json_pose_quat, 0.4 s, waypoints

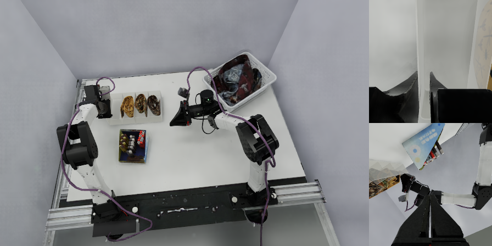R 339 25 158, -2 99 -12, -85 5 53, 0. L 488 364 36, 53 -1 -85, -1 -100 0, 12. Camera -128 -1 987, 48 -3 -87, -9 -100 -2
{"right": {"position": [0.339, 0.025, 0.158], "rotation": [0.315, -0.370, 0.652, 0.582], "gripper": 0.000}, "left": {"position": [0.488, 0.364, 0.036], "rotation": [0.001, 0.960, -0.008, 0.278], "gripper": 0.012}}

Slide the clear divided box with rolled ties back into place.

{"right": {"position": [0.338, 0.025, 0.158], "rotation": [0.314, -0.369, 0.653, 0.582]}, "left": {"position": [0.486, 0.368, 0.037], "rotation": [-0.001, 0.960, -0.002, 0.278], "gripper": 0.000}}
